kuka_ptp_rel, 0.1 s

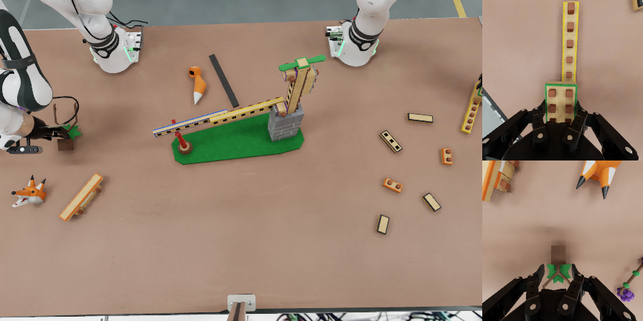R joints -15 7 -3 -141 -3 137 -17, 400 -667 77, -20 1 -98, 3 -100 -1, 62. L joints 38 23 26 -129 -19 150 109, 218 1019 37, -1 0 -100, -51 -86 1, 64. Camera 867 30 1046, -34 -1 -94, 2 100 -2

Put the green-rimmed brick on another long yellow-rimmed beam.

L: GRIP(78.8)
